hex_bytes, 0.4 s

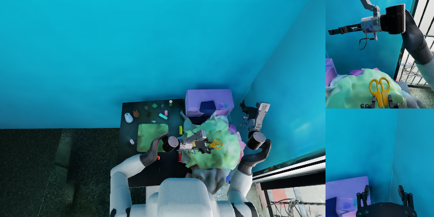R 485 906 475, 22 26 94, 97 0 -22, 71. L 248 992 256, 91 41 7, 12 -9 -99, 31. Camera 1198, -2 90 45, 100 2 0

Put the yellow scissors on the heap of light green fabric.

800800800800800800000815687A2E9176797AAE3F
